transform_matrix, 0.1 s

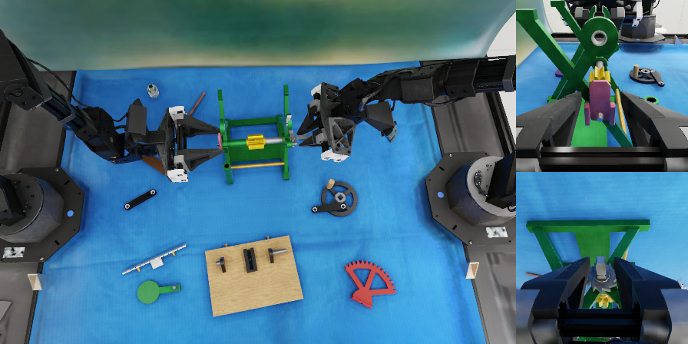R 130 -111 88, -2 49 -87, -100 -5 0, 23. L 119 78 107, 4 -100 5, -100 -4 0, 38. Camera -207 3 771, 36 -1 -93, -3 -100 0
right matrix: 0.040 -0.999 -0.021 0.130 -0.871 -0.045 0.490 -0.111 -0.491 -0.002 -0.871 0.088; gripper: 0.023
left matrix: -0.001 -0.999 0.036 0.119 0.046 -0.036 -0.998 0.078 0.999 0.000 0.046 0.107; gripper: 0.038

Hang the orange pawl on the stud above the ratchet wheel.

right matrix: 0.039 -0.999 -0.023 0.130 -0.873 -0.046 0.485 -0.113 -0.485 0.001 -0.874 0.088; gripper: 0.024
left matrix: -0.001 -0.999 0.036 0.120 0.046 -0.036 -0.998 0.078 0.999 0.000 0.046 0.107
